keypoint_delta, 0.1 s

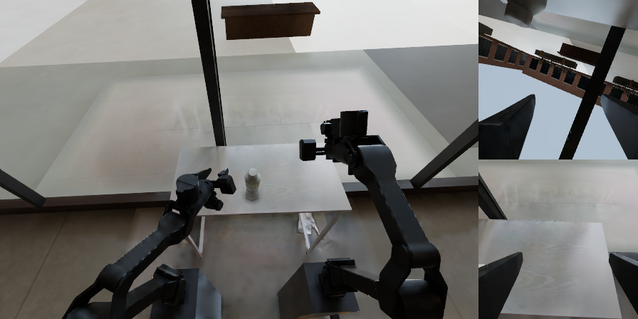R 253 505 458, -4 65 76, 100 0 5, 86. L -93 590 427, 37 24 90, -90 35 28, 67. Camera 845, -2 78 63, 100 3 0

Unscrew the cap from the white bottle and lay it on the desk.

L509511499503490505511495493
